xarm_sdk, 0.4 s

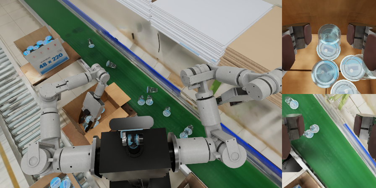R 260 -511 439, 30 -1 -95, -3 -100 0, 101. L 327 385 106, -38 48 -79, 78 62 0, 79. Camera -196 -26 1313, 54 -2 -84, -7 -100 -2
right.set_servo_cartesian([260.4, -510.7, 439.4, 179.8, -17.7, -1.7])
right.set_gripper_position(850)
left.set_servo_cartesian([326.9, 385.0, 106.4, 179.7, -37.5, 128.5])
left.set_gripper_position(656)

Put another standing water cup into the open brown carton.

right.set_servo_cartesian([260.3, -510.9, 439.3, 179.9, -17.7, -1.8])
left.set_servo_cartesian([327.4, 382.9, 111.4, 179.7, -36.6, 129.0])
left.set_gripper_position(650)
